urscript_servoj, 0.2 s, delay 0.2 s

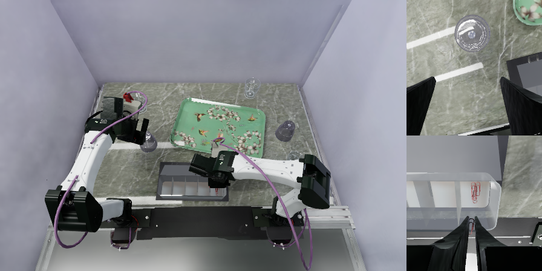R joints 70 87 65 -61 19 69, 114 -60 94, 34 -1 -94, 0 -100 1, 7. L joints -4 71 63 -48 8 12, 290 276 168, 54 -16 -83, -29 -96 -1, 86. Camera -178 6 948, 52 -1 -86, -1 -100 1
servoj([1.2188, 1.5145, 1.1275, -1.0663, 0.3379, 1.2101]) # right
rq_move(236) # right
servoj([-0.0649, 1.2355, 1.0961, -0.8388, 0.1383, 0.2058]) # left
rq_move(0) # left

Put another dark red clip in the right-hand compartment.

servoj([1.2374, 1.5310, 0.9723, -0.8933, 0.3982, 1.2597]) # right
rq_move(253) # right
